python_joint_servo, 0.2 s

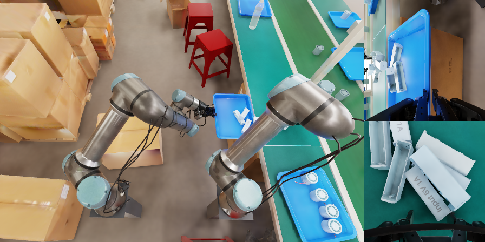R joints 36 -57 98 -130 -90 53, 479 -729 17, 0 0 -100, 96 -28 0, 64. L joints 44 -37 97 -192 -122 -59, 519 -249 -10, 0 -77 -64, -1 64 -77, 12. Camera -130 -31 1015, 50 -1 -86, 1 -100 2
right.servo_j([0.634, -1.002, 1.707, -2.274, -1.572, 0.927])
right.gripper.move(0.064)
left.servo_j([0.766, -0.641, 1.693, -3.347, -2.135, -1.034])
left.gripper.move(0.012)

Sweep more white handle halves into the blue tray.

right.servo_j([0.751, -1.019, 1.743, -2.291, -1.573, 0.826])
left.gripper.move(0.000)
